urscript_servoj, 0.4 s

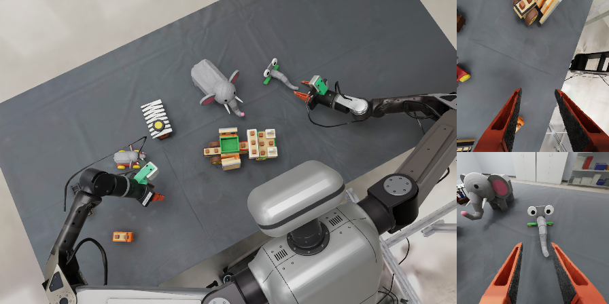R joints 1 106 -58 -119 -28 101, 442 -328 90, 82 39 -42, 41 -91 -3, 42. L joints -38 119 -69 -24 79 21, 351 291 192, -26 -40 -88, -87 -30 39, 50. Camera 151 139 1281, 18 -10 -98, -49 -87 0
servoj([0.0192, 1.8460, -1.0136, -2.0775, -0.4808, 1.7616]) # right
rq_move(147) # right
servoj([-0.6662, 2.0842, -1.2122, -0.4227, 1.3854, 0.3628]) # left
rq_move(125) # left

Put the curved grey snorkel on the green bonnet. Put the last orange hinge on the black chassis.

servoj([0.0025, 1.8795, -1.1031, -2.2163, -0.4414, 1.8807]) # right
rq_move(145) # right
servoj([-0.6404, 2.0157, -1.2055, -0.4008, 1.3794, 0.4926]) # left
rq_move(123) # left
